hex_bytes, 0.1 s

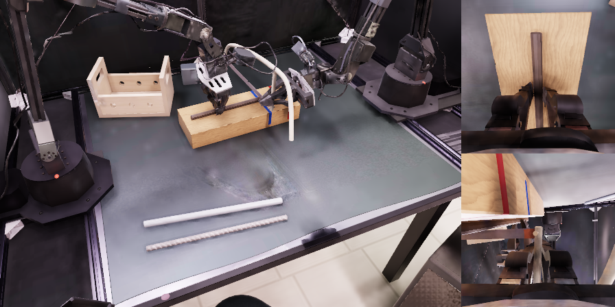R 79 498 734, -95 17 -27, 26 -9 -96, 2. L -39 533 749, 13 99 6, -38 0 92, 12. Camera 596, -1 68 73, 100 1 0

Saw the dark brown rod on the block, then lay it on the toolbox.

7F080B7F4800800800FFF800800800800800800FFF
